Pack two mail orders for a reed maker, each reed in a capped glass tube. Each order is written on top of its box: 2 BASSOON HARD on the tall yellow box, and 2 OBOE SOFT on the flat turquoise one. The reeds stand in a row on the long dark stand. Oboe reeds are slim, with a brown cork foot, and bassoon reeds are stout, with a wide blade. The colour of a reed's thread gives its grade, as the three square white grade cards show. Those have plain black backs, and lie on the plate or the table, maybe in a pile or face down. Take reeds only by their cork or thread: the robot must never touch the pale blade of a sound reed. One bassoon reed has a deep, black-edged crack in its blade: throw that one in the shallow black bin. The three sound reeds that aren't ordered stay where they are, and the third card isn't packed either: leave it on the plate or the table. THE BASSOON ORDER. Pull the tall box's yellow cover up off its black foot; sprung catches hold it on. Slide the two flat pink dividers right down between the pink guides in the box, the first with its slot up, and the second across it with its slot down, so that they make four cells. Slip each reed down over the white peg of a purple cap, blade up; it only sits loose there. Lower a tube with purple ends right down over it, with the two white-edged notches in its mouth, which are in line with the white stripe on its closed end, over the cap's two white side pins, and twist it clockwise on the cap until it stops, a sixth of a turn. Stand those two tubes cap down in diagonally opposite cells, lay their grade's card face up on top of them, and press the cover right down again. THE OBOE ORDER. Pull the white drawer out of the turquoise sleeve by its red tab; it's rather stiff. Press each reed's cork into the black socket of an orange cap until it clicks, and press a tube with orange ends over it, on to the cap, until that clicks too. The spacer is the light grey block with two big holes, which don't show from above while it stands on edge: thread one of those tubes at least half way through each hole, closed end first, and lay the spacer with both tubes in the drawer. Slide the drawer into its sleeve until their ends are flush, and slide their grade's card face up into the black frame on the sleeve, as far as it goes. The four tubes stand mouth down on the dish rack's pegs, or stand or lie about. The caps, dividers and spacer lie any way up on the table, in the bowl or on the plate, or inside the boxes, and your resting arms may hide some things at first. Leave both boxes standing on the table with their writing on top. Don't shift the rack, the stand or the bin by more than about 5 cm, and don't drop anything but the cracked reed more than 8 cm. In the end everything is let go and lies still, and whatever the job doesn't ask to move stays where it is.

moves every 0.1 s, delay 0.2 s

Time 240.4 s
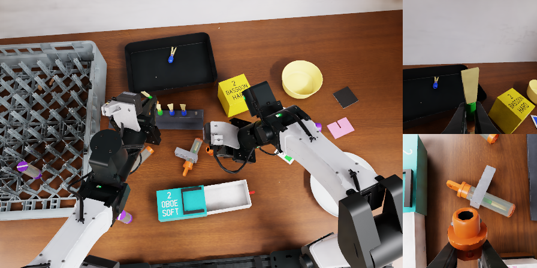C569 R503701321434575499495497600020 L471670339534514593591471471007

R485488529496501516500 L516508498497496492500
R487488528497501515500 L512514502496495494500
R488488529497501515500 L512519502495496496500
R491490522497500512500 L508517503496496497500
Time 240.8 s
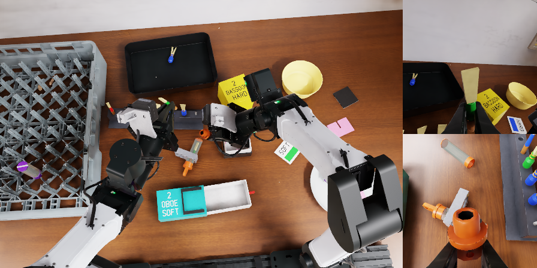C569 R499699331424565500498497600020 L480670336537512592588464470007

R492491518497500511500 L505515504497496498500
R494492516498500509500 L503515505498496499500
R495493516498500508500 L502516505498497500500
R496494515498500507500 L502515504498497500500
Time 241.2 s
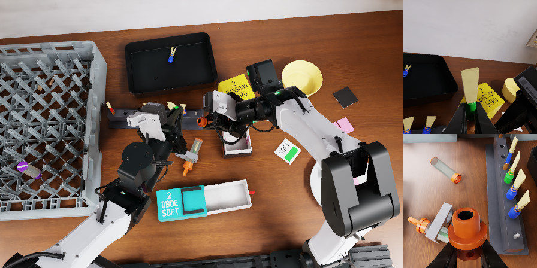C569 R497697336418558500499498600020 L483675336536514592588461471007

R496494515499500507500 L502513504498497500500
R497494514499501507500 L502512504498497500500
R497495514499501507500 L502512504498497499500
R497496512498500506500 L501511504498497499500
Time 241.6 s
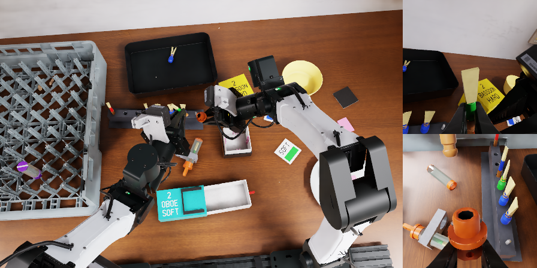C569 R497696339416554500499498600020 L484678336536515592588462472007

R498498510497500504500 L500509504498497500500
R498498508498500503500 L499506504499497500500
R498498507498500503500 L499504504
R499498506498500502500 L499505504
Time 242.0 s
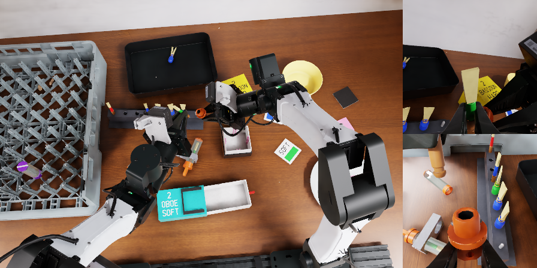C569 R497696341414551500499498600020 L485680336536515592588461472007

R499499506 L499505504
R499499504 L499503503
R499500502 L499500502
L500498501
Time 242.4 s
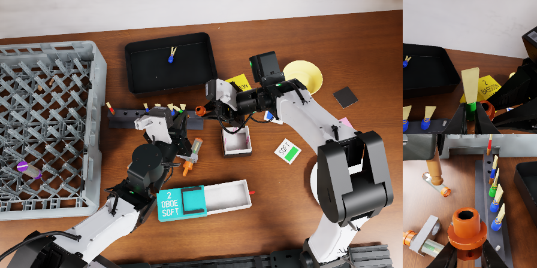C569 R496695342414550500499498600020 L484681337534516592588461474007

hold
hold
L501498501
L501498501
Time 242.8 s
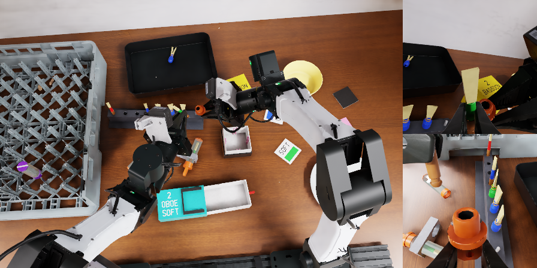C569 R496695342413550499499499600020 L484681337534516593589461475007

L501498501
L501498501
L501498501
L501498501
L501498501
L501498501
L501498501
L500497500
L500497500
L501497500
L500497500
L500497500
L500498500
L500498500
R496503496
R493505492501500501500
R491507489
R493509485497499500500
R492507483497498500500
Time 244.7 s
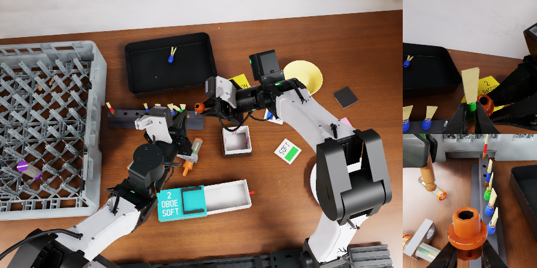C569 R495695343412548502500497600020 L484681337534516593589461475007

R491506485
R491507483
R490507482499499501500
R491507482
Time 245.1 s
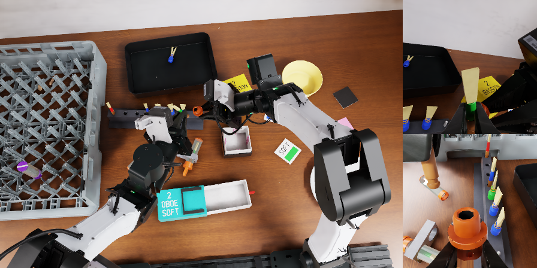C569 R494697342412548501500498600020 L484681337534516593589461475007

R493504484
R495500486
R496498489
R497498489
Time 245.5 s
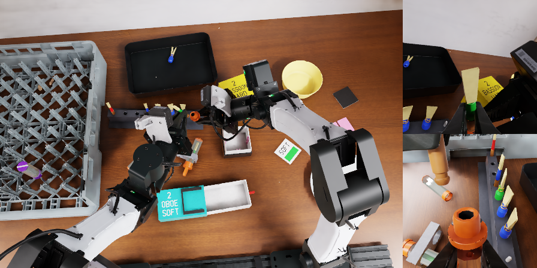C569 R492699340412547500500500600020 L484681337534516593589461475007

R497498489
R497498489
R497496492
R498495496
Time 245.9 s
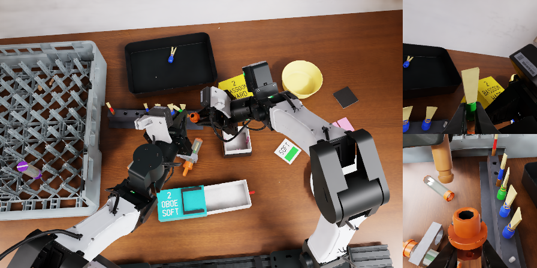C569 R492700338412547499499500600020 L484681337534516593589461475007

R500497499
hold
hold
hold
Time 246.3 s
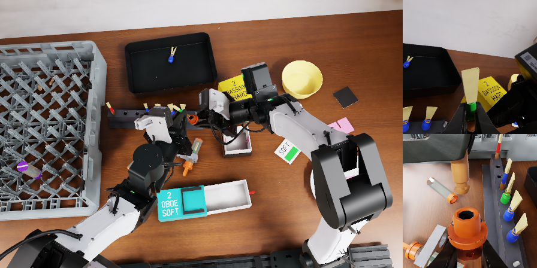C569 R491698337412547500499499600020 L484681337534516593589461475007

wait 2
L501501500
L502503500
L502504500
L503506500
L503508500
L503512500
L503515501
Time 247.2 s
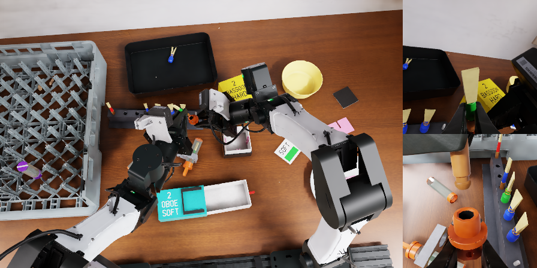C569 R492699337412547500499499600020 L485679337534514593588461473007

L503516500
L502515500497500502500
L500513500
L500513500
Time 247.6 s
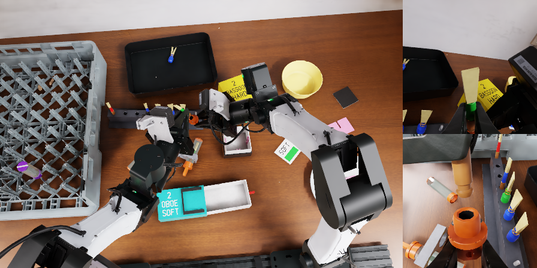C569 R492699337412547500499499600020 L486680337535514593588461473007

L500512500
L500513500
L500510499
L499507499
L499505499
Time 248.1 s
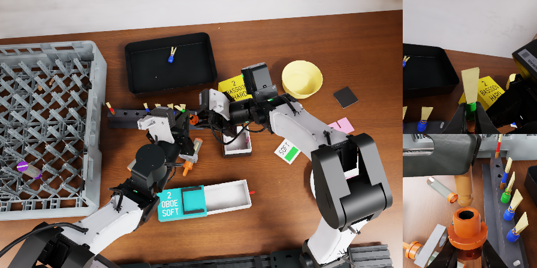C569 R492699337412547500499499600020 L486682338535515593588461474007

L499504499
L499504498
L499504498
L499503498
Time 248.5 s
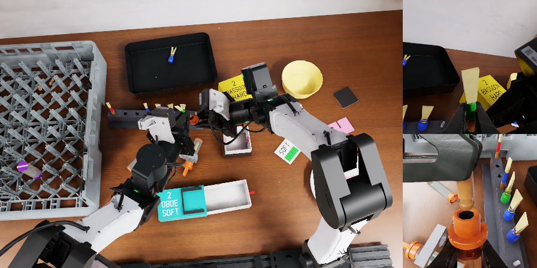C569 R492699337412547500499499600020 L486683338534516593588461474007

L500503498
hold
hold
hold
hold
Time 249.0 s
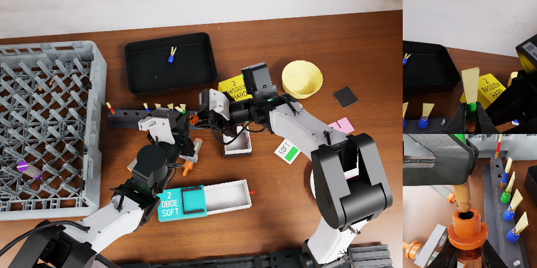C569 R492699337412547500499499600020 L486683337534516593588461474007

hold
L500500500
L500501501
L500502501
L500503501
L500504501
L501505501
L501504501
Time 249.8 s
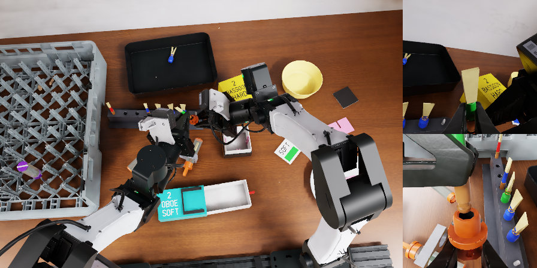C569 R492699337412547500499499600020 L486684337534516593588461474007

L501505500
L501504500
L502505501
L501504501
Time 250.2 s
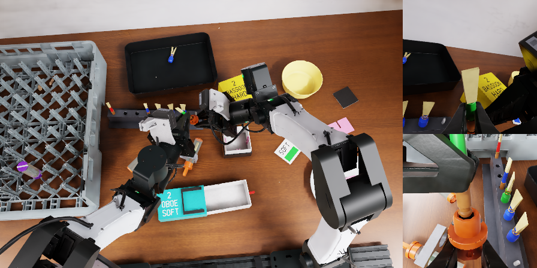C569 R492699337412547500499499600020 L486685337534516593588461474007

L501503500
hold
hold
hold
